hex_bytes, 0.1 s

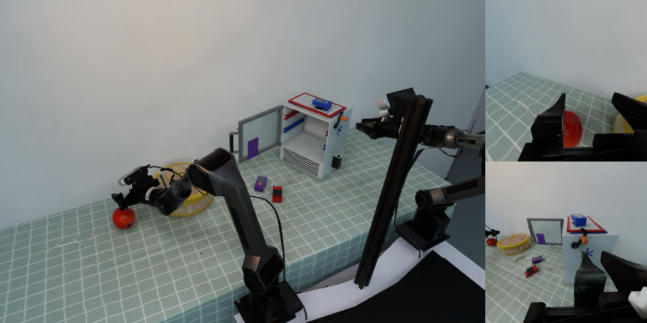R 411 574 1035, -72 19 67, 68 -1 74, 29. L -373 709 850, -77 28 58, 61 1 80, 87. Camera 841, 0 58 82, 100 0 0

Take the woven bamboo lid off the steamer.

800800800800800800B2985B8738537CD7B480E2D3
